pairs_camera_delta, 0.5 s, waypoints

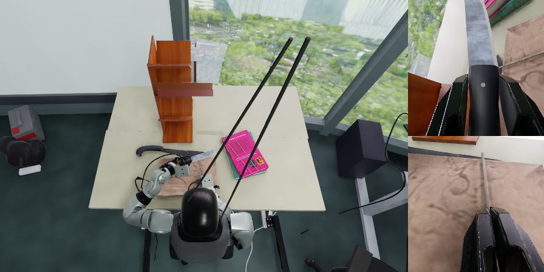R -3 199 1181, -22 -57 79, 97 -18 13, 2. L -74 114 1132, 68 -33 66, 16 94 30, 27. Camera 1170, 2 -51 -86

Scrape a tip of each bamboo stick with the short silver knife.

R: position x=-2 y=+5 z=+9 rotation rx=+0.5 ry=+0.3 rz=+0.5 grip=-2 | L: position x=+0 y=-1 z=+0 rotation rx=+0.0 ry=+0.0 rz=+0.0 grip=-27
